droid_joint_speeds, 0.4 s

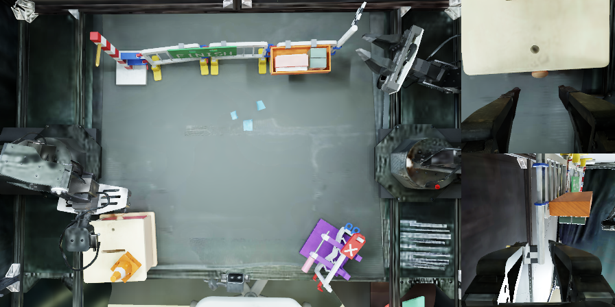R joints -98 11 64 104 86 15, 271 -293 152, 37 93 0, -93 37 0, 25. L joints -11 -32 57 -28 59 88, -114 301 101, -42 -4 -91, -5 100 -2, 43. Camera 8 -8 853, 2 3 -100, 0 -100 -3

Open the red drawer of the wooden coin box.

[0.00, 0.00, 0.00, 0.00, 0.00, 0.00, 0.58, -0.18, 0.24, 0.14, -0.13, -0.40, 0.04, 0.33]
